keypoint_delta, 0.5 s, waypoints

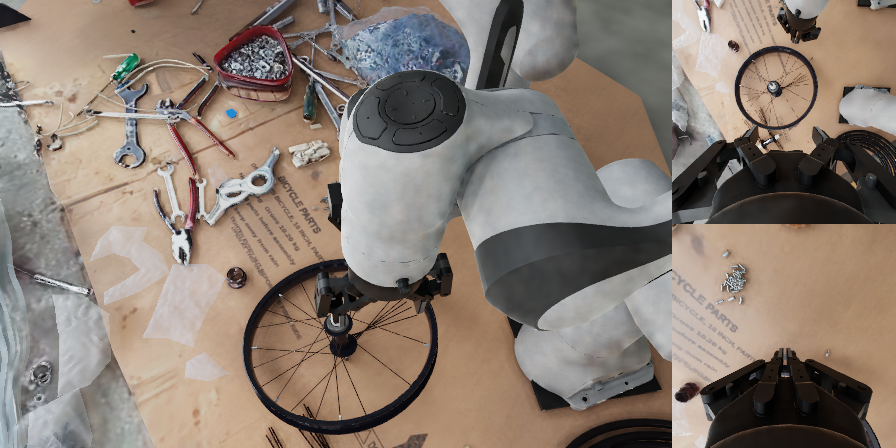R 51 808 493, 1 100 -2, 97 -1 -22, 6. L 53 563 249, 2 100 2, 99 -2 17, 85. Camera 861, 0 84 55, 100 0 0

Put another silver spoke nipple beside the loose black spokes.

R556507483504500507492500503
